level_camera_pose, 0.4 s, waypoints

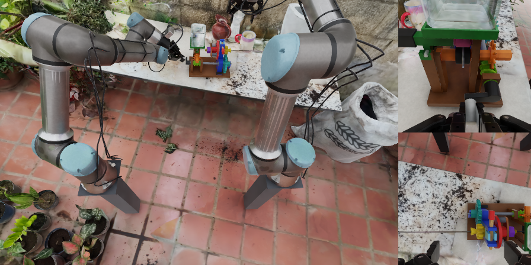R 204 631 943, -3 100 -1, -100 -3 -2, 87. L -75 864 958, 69 73 1, 2 -1 -100, 17. Camera 944, 2 87 50, 100 -2 0
R551658486497600499400497498087 L481716490569573501502499400017

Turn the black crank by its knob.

R551658486497600499400497498088 L481715490569573501502499400000
